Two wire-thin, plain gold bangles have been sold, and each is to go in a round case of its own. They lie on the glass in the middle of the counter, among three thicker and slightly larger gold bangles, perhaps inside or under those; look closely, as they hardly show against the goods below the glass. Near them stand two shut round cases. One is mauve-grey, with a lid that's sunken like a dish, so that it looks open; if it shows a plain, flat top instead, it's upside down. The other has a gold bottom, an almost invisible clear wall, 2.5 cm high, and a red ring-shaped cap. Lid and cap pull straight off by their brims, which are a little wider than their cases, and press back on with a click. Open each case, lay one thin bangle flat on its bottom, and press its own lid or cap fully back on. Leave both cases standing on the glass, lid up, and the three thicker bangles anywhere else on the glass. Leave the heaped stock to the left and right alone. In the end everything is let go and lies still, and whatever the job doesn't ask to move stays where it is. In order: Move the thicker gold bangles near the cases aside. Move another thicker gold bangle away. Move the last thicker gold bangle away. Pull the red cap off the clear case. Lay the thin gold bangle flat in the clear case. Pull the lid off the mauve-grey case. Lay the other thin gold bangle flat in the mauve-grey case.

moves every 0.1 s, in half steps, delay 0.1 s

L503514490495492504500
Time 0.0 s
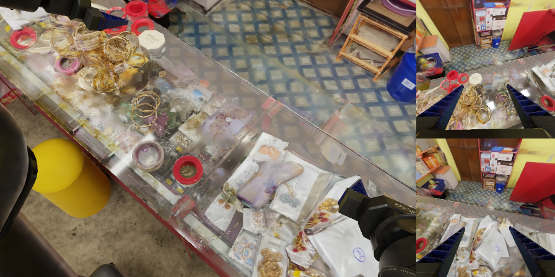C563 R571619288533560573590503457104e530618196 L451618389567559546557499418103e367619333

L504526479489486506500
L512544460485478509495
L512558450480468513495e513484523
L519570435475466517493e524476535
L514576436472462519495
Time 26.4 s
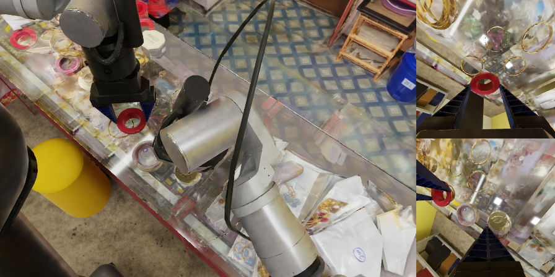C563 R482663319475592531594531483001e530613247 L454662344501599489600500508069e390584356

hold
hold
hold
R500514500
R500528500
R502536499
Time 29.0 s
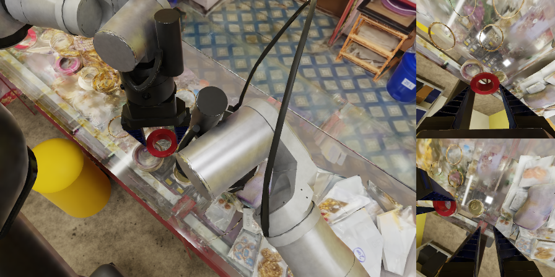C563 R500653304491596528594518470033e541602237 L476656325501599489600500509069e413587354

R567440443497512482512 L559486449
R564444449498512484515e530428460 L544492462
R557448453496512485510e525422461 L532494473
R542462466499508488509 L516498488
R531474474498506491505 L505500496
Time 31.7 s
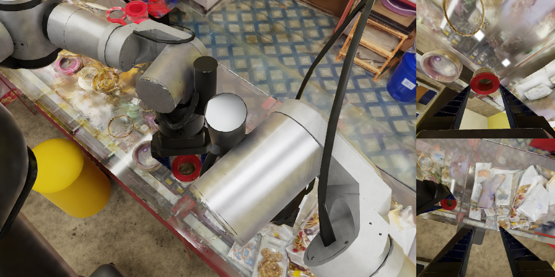C563 R519637288511597523591500458059e549580226 L487669318501599490600500509069e425592349

L496514498
L499508498
L498510497
L498502497
L498492497
L498484497
L500478500
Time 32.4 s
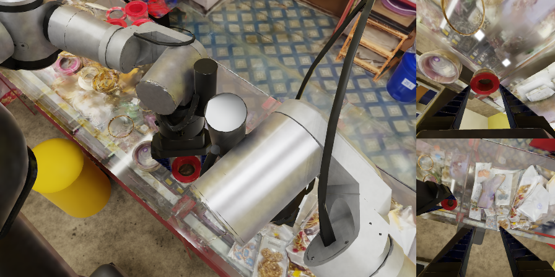C563 R519637288511597523591500458059e549580225 L486670318500599489600500509069e425592349

L502486499
L502494499
hold
hold
L500506497
L500512497
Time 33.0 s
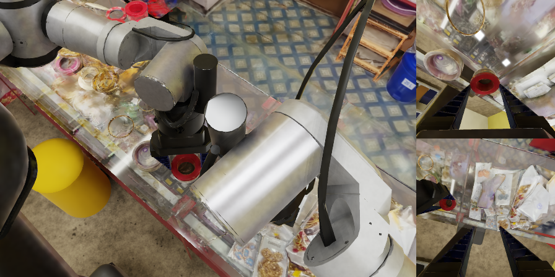C563 R519637288511597523591500457059e549579225 L487667318501599489600500509069e425591349

Re504470492 L499516498
Re503462490 L499514498
R504498499 L499510498500500500522
L500508497500500500522
L499504498500500500514
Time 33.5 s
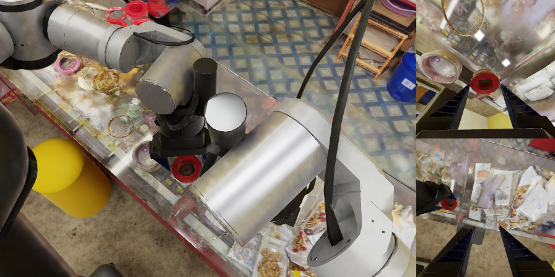C563 R519636288511597523590500457059e550576225 L487670318501599490600500509082e425592349

Re501468492 L499500498
Re501464492 L499484498502502499500
L497466500
L490456503507518490500
L482456509515534481500
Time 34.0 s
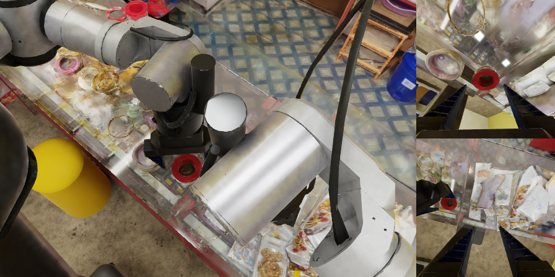C563 R519636288511597523591500458059e550572224 L486666318502600491600498506089e424590350

L478464507519544475500
Re499478496 L476472505519548473500
Re499478496 L471486505519546473500
L468496504519546475500e427506513
R485506509498510504500 L464502502520548477500e422510510
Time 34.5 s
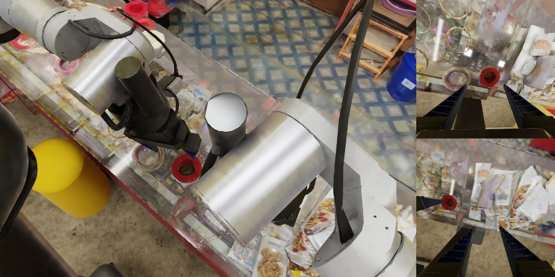C563 R519636288511597523591500458059e549570225 L480658322525597505591478465089e409585355

R472512519498520507500 L468502502519546475500
R453522534496532511507 L468502502519546475500
R438528545494544512507 L467504503519546475500
R429532552492550516510 L464504502519546475500
R426532554492554516507e466510587 L464504502517544477500
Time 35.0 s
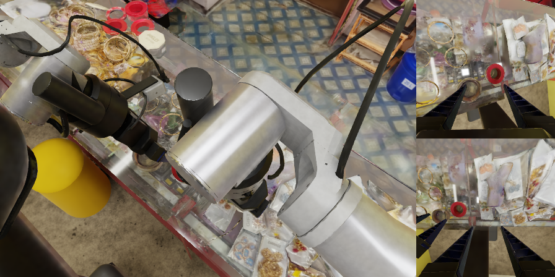C563 R507641296507598517573507432067e546575239 L474658325551586507560470426089e386583356

R427534556492556516509e461508580 L464504502517544477505
R424534556492554516506 L465504504520544477505
R426534554492556516508 L462506504520544477500
R427534559492556516506 L464506505517544477500
R428534558492554516509 L463512511519542478500
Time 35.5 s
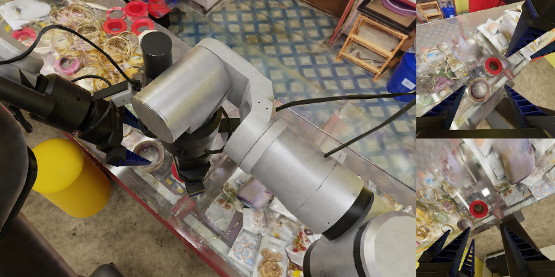C563 R486650311497600508526509404081e536582258 L466657326571570495515478404093e364574349

R428534558494554515506 L464514512520542477500
R431534555494552515508 L464528512519540478500
R435534550493550513506 L465540514517536479500
R454526538495538509505 L474540512512526486500
R468520527498526507500e474520515 L482534509508518491500
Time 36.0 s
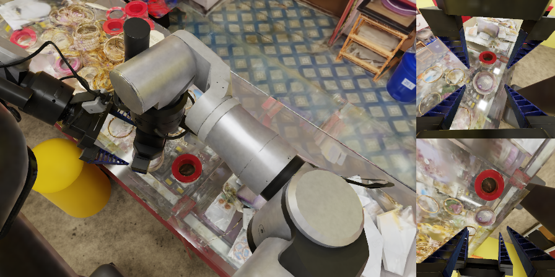C563 R467658324485599505477502403093e524589269 L459662328579556477475496403093e357573345

R489512516500512503500e486512505 L491518504505510494500
R498504504 L496508501
R505502504 Le506496505
R504502502 Le506494505
R504502502
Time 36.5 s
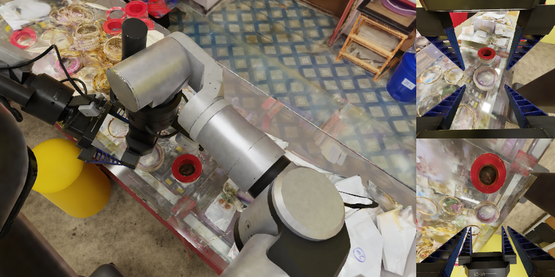C563 R464660327482598506469500405095e521592271 L457665329580554474469500405093e357576345

hold
hold
hold
hold
hold
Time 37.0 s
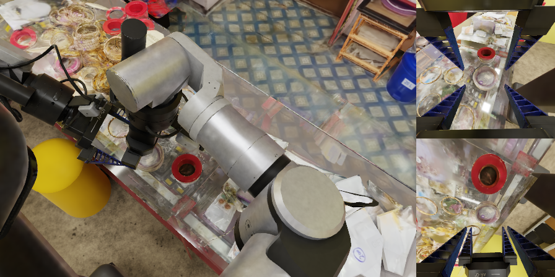C563 R464660327483598506469500405095e521592271 L457665329580554474469500405093e357576345

hold
R502514499 L510514497
R503530498 L521526491
R504544495499502498495 L530536490
R499548496499502498495 L533540490
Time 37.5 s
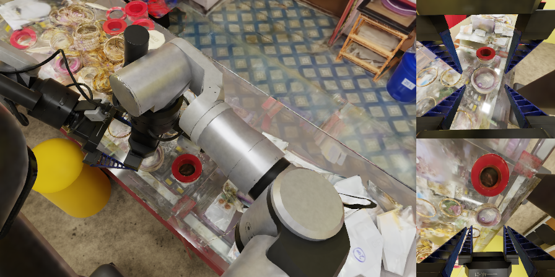C563 R465663327484598506469501405094e521593270 L460669328580554473469500405093e359579346

R495538496 L525532493501500502496
R496528498 L516524495
R496516501498500501472 L509514498500500500467
R497510500498500501472 L504508499500500500469
R497504500500500500484 L501506502500500500483
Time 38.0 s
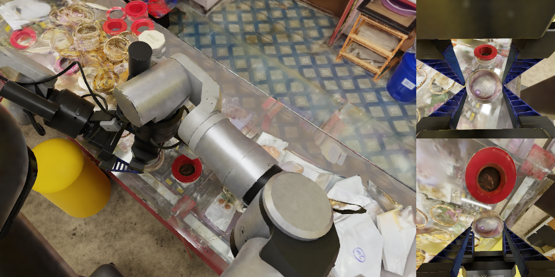C563 R465670327484599506468500405075e520597270 L465674326580554474469500405074e363587347

R498502501500500500490 L502504496498500501489
R498502501500500500490 L500504497498500501489
R497502500500500500490 L499504496498500501489
R497494500 L499504496
R497486500 L499504496
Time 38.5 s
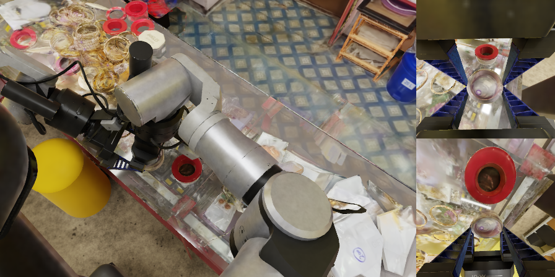C563 R465671327484599505468500405073e520596270 L465675327580554474468500405071e363587348

R497474500 L499504496
R497466502 L499504498
R497464502 L497504500
R497466500 L497504500
R515476496 L496504501501498502524
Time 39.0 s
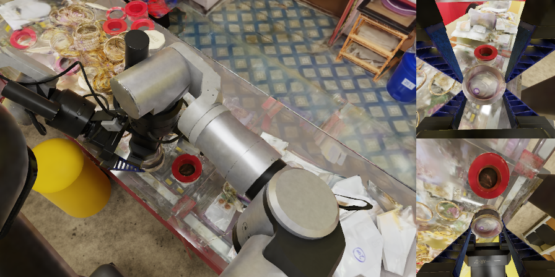C563 R465664327484599505468500405073e521594270 L465675326580554473468500405071e363587348

R534486494 L496502501501498502524
R562494498 L501494502500500497515
R578500500 L502492506
R599502505 L496480505
R605502505 L492464506
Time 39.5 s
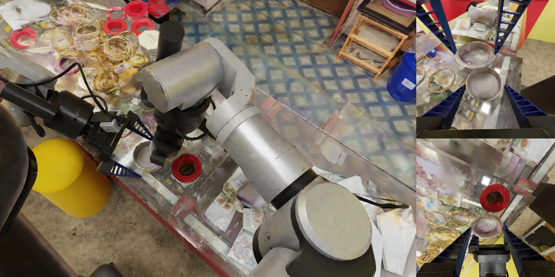C563 R479661327484599506470501405073e527591266 L464675326580555474469499405093e363586347

R600502506 L493448513501498504500
R591504503 L492440519501496512500
R567502502 L496446528505494519500
R548502501 L500458533505492524500
R523502500 L504474545510482530479
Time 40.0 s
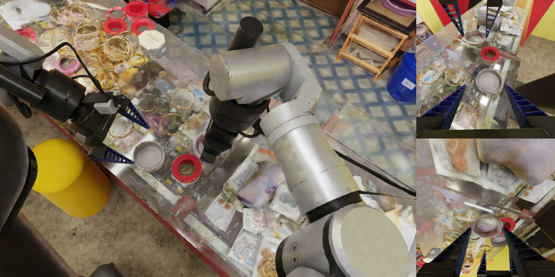C563 R501662328484599506469501405073e533590260 L461665331574563478474496404093e365570349

R509502498 L501482537507490525479e532448506
L498488534502494532488
L496496551500488546478
L500494566502482559479e563476517
L501490567503480563470e581484521
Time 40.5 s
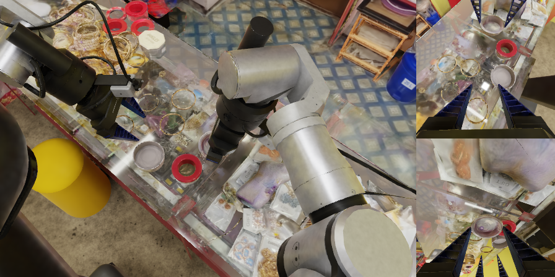C563 R503662328484599506469500405073e533590260 L460664342557581490488496401058e374560352

L510482563504482555479e589494520
L515494562507486542477
L508510560506484538486
L507516545505488526492
L506520534505492516500e533540507
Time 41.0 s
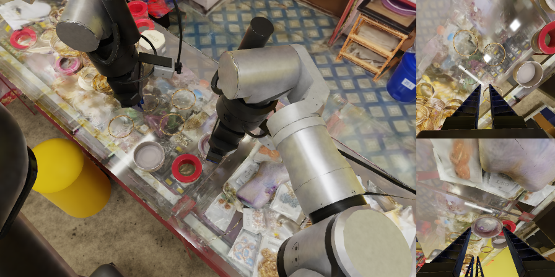C563 R503662328484599506468500405073e533590260 L459665357516599499506498400021e395560356

L499514516502496509500e508536507
L506504498
L506498498
L505498496
L505498496
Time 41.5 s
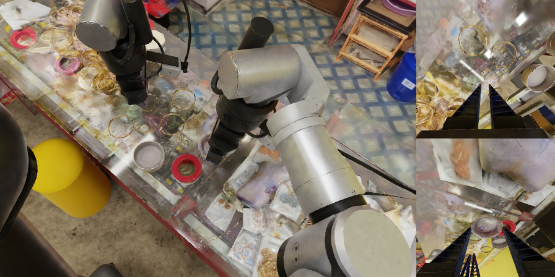C563 R503662328484599506468500405073e533590260 L459668361510600501509500400020e399564356

L506498498
hold
hold
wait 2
L500516500
L501532502
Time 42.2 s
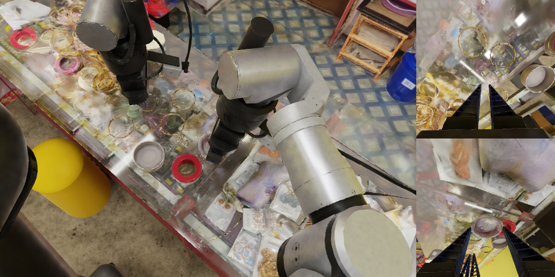C563 R503662328484599506468500405073e533590260 L460668360510599501508500400020e399565357

L498538501
L498534501e500532503
L498524501e495528504
L502514499
L501508502
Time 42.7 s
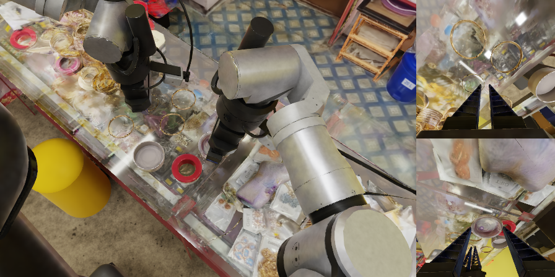C563 R503662328484599506468500405073e533590260 L460675360510600500508500400020e400571357

L501506502
L501506502
L500506500
L499506498500500500480
L499504498500500500480
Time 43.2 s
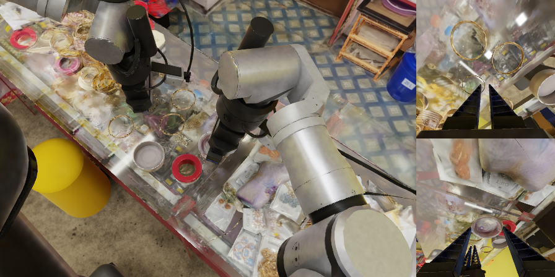C563 R503662328484599506468500405073e533590260 L460676361510599501508500400013e401571357

L496504501500500500493
L494504502
L496504501
L496504501
L496494501
L496482501
L496472501
L503468500
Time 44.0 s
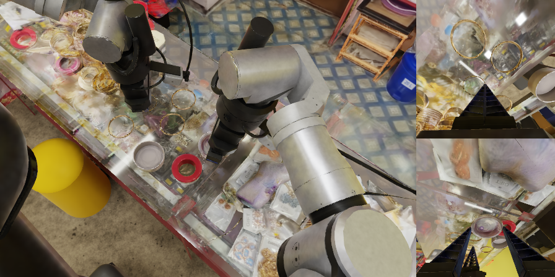C563 R503662328484599506468500405073e533590260 L460674360510599500509499400001e400570357

L506478501
L506490501
L501496502
L501496502
L503496500
L503496500
L503496500
hold
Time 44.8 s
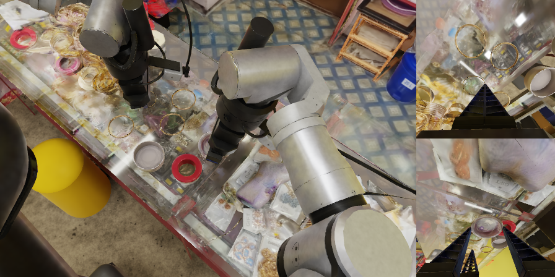C563 R503662328484599506468500405073e533590260 L460671360510599501508500400001e399568357

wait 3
L503494485496492498499
L507490467492486496499
L512480440486478495499
L518474421482470493499
L524466403478464491499
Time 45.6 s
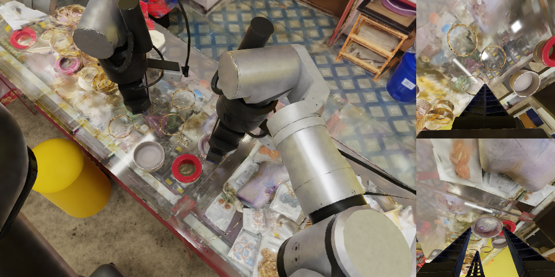C563 R503662328484599506468500405073e533590260 L462668351513599495523492403001e398567357

L524462391476460491499
L522470397478464491499
L518480408481470492499e488512501
L512498433487480493499e494520502
L508514451489488496499
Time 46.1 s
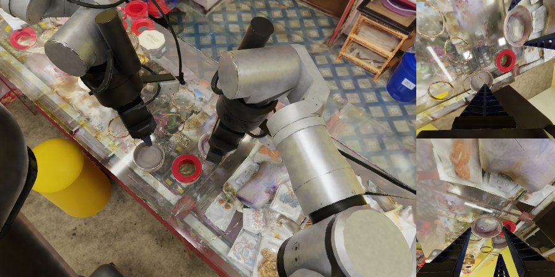C563 R503662328484599506468500405073e533590260 L467661327525595483551472419001e395566357

L502514476494494499499
L497508490
L498504497
L499504498
hold
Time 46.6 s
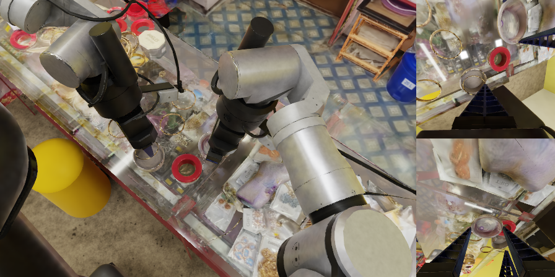C563 R503662328484599506468500405073e533590260 L468662322527594481554469422001e396568357

hold
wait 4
L500514500
L502526499
L500532497
L502532499
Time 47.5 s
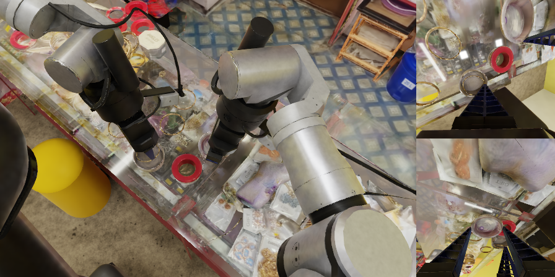C563 R503662328484599506468500405073e533590260 L468666322527594480554468422001e397570357

L500528500
L500524500
L500516500
L496512501
L496506501
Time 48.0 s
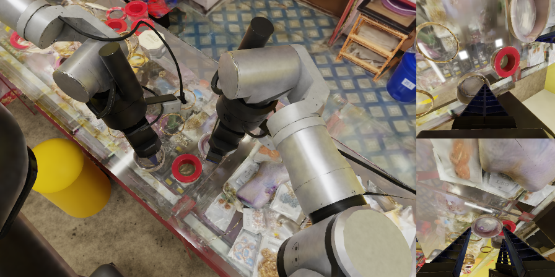C563 R503662328484599506468500405073e533590260 L469672322527594480554468422001e398573357

L496504501
L495504504500500503514
L495502504500500503508
L495500504
hold
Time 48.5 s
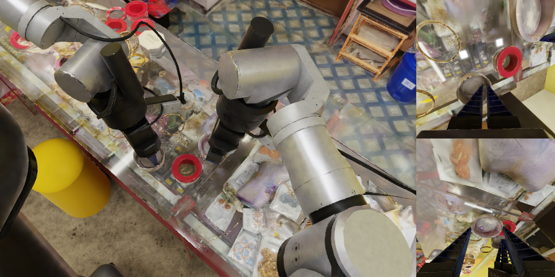C563 R503662328484599506468500405073e533590260 L468672322526594480554468422009e398573357

L495486506
L493470508
R480496500 L481456522507500500506
R462492499 L466452534512500499506
R433486498 L447458546516500501515e433472491
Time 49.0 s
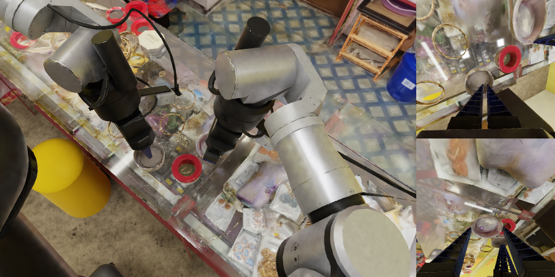C563 R501662328483598505468500405073e532590261 L465667326526595483555471422012e393569357

R416480499 L433464554520500503512e426474486
R398476498 L426470554520500503517
R393476499 L429468555520500503512
R398478498 L430468556520500503517
R406480499 L428468558520500503512
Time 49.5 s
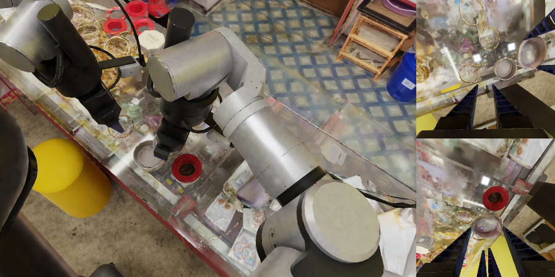C563 R476656327483598505467499405073e526589267 L447658341524597500556486419038e375561352

R432484500e467504526 L433472551517498502515
R450488498e475504517 L441474545515498503510
R476494501 L454482532512500503509
R494496502 L470486523508500501505
L485492509
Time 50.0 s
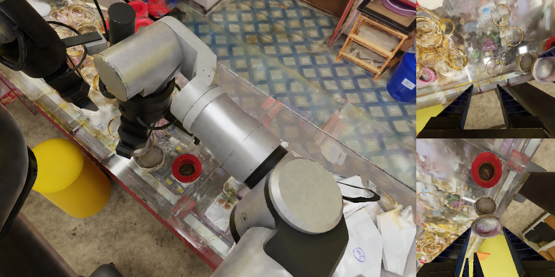C563 R462654327483598505469500405073e520589273 L432652353522597514557499418058e361555344

L494498502
hold
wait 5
R504516499
R509530498
R510546497
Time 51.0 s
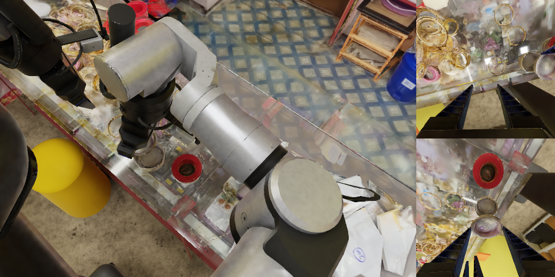C563 R463655327484599506469501405073e520590272 L431651353521597515557500418059e359555343

R513554497
R508552497
R503546498
R499536498
R496528498
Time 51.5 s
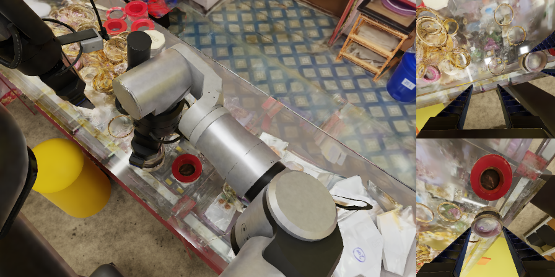C563 R466667327484599506468500405073e520595270 L431651353521597515557500418059e359555343

R494520499
R496514498
R498512497
R498514497
R494510499
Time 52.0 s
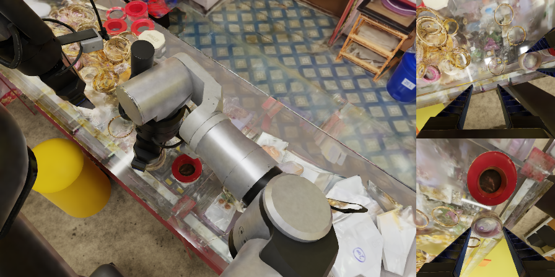C563 R466671327484599506468500405073e519597270 L431651353521597515557500418059e359555343

R496510498
R498502497
R498494497
R498486497e508482501
R498478497e510478503
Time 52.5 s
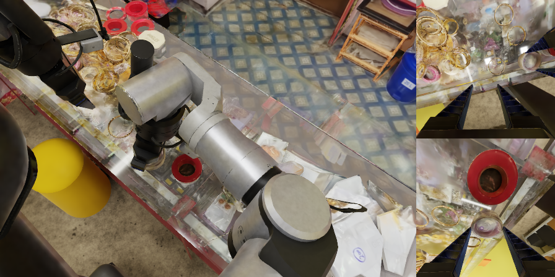C563 R465670327484599505468500405073e519597270 L431651353521597515557500418059e359555343

R498486501
R496496498
R496498498
R496498498
hold
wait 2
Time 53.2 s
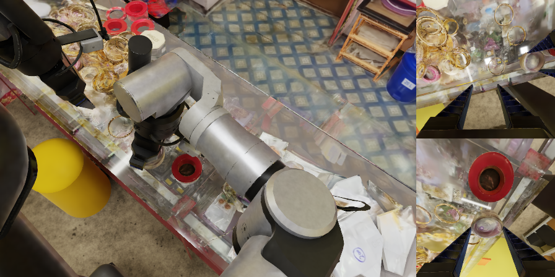C563 R465668327484599506468500405073e520595270 L431651353521597515557500418059e359555343

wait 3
R500508500
R500516500
R500518500
R500516500
R500512500500498500521
R500510500500500500521
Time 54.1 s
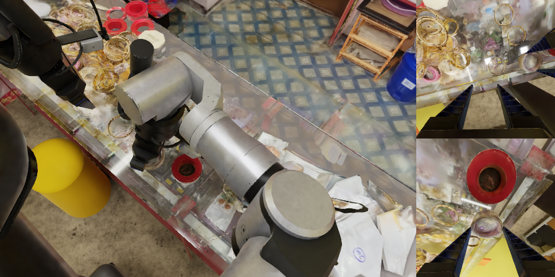C563 R465670327484599505469500405076e520596270 L431651353521597515557500418059e359555343

R497504500500500500514
hold
R500484497
R502466496
R519444483
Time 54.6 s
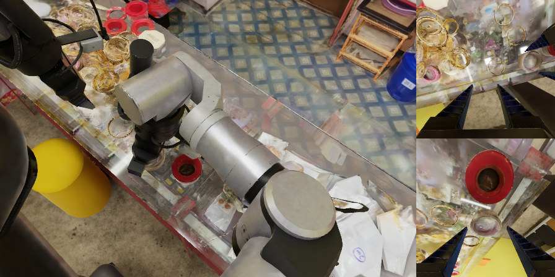C563 R465668326484599505469500405093e521595269 L431651353521597515557500418059e359555343

R535432463
R543432454
R542436450
R534450462
R523464475
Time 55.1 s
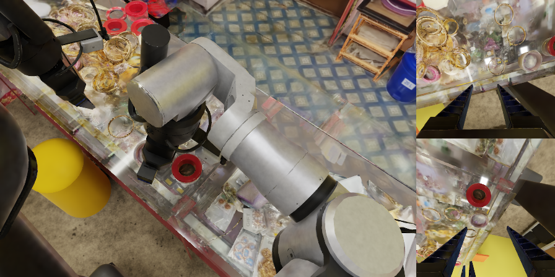C563 R475652316484599505468500405093e531588262 L431651353521597515557500418059e359555343

R510482487
R503496498
hold
hold
hold
